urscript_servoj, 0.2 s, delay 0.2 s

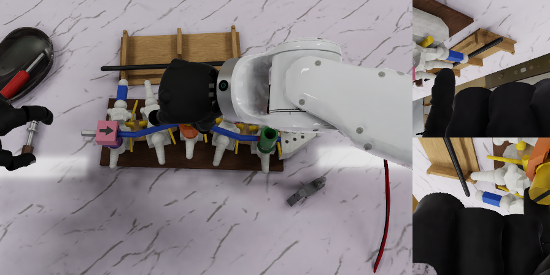R joints -36 -55 10 -97 -56 -20 16, 398 43 125, -12 10 -99, -55 -84 -2, 13, tips -9 -132 204, -4 -147 196, -24 -125 103, -9 -127 94, 10 -120 89. L joints 117 -26 -89 -100 53 -26 18, 373 286 124, -5 -52 -86, 92 -36 17, 48, tips -18 128 202, -8 182 195, -15 136 94, 0 135 82, 16 127 79. Camera 151 -2 700, 35 2 -93, 0 -100 -2
servoj([-0.6362, -0.9663, 0.1677, -1.6961, -0.9787, -0.3467, 0.2819]) # right
rq_move(219) # right
set_thumb([-0.009, -0.132, 0.204]) # right
set_index([-0.004, -0.147, 0.196]) # right
set_middle([-0.024, -0.125, 0.103]) # right
set_ring([-0.009, -0.127, 0.094]) # right
set_little([0.010, -0.120, 0.089]) # right
servoj([2.0469, -0.4609, -1.5518, -1.7488, 0.9290, -0.4521, 0.3114]) # left
rq_move(125) # left
set_thumb([-0.018, 0.128, 0.202]) # left
set_index([-0.008, 0.182, 0.195]) # left
set_middle([-0.015, 0.136, 0.094]) # left
set_ring([0.000, 0.135, 0.082]) # left
set_little([0.016, 0.127, 0.079]) # left

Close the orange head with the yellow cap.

servoj([-0.7419, -0.9833, 0.1995, -1.8383, -0.9934, 0.0777, 0.5342]) # right
rq_move(255) # right
set_thumb([-0.010, -0.132, 0.204]) # right
set_index([-0.004, -0.148, 0.196]) # right
rq_move(120) # left
